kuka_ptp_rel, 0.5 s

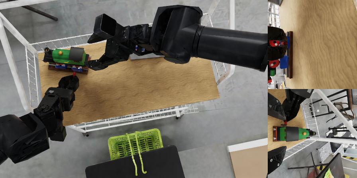R joints -95 -37 107 -94 -81 22 12, 539 49 207, 28 73 -63, 93 -36 0, 68. L joints -55 57 -77 -114 -91 -23 -41, 505 127 90, 66 -27 -70, 37 93 -1, 10. Camera 205 -27 979, 23 -6 -97, -24 -97 0

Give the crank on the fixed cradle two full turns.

R: GRIP(68.2)
L: PTP_REL {A1 0.80, A2 -0.84, A3 -0.56, A4 0.83, A5 -1.09, A6 0.87, A7 0.06}
L: GRIP(0.0)
